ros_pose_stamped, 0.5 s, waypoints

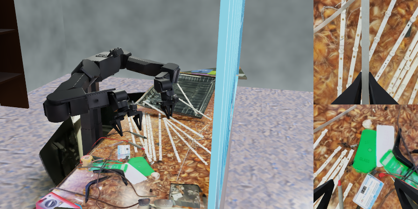R 371 -443 138, 47 -30 -83, -53 -85 1, 99. L 454 -119 95, 26 -24 -94, -65 -76 1, 10. Camera 937 -1674 759, -32 88 -34, 94 34 0
right_pose: {position: {x: 0.3711, y: -0.4433, z: 0.1377}, orientation: {x: 0.919, y: -0.260, z: 0.282, w: 0.085}}
right_gripper: {position: 0.0991}
left_pose: {position: {x: 0.4543, y: -0.1187, z: 0.0949}, orientation: {x: 0.924, y: -0.340, z: 0.165, w: 0.067}}
left_gripper: {position: 0.0104}

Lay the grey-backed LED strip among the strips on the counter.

right_pose: {position: {x: 0.3713, y: -0.4432, z: 0.1379}, orientation: {x: 0.919, y: -0.260, z: 0.283, w: 0.085}}
left_pose: {position: {x: 0.4561, y: -0.1884, z: 0.0377}, orientation: {x: 0.928, y: -0.326, z: 0.168, w: 0.061}}
left_gripper: {position: 0.0000}
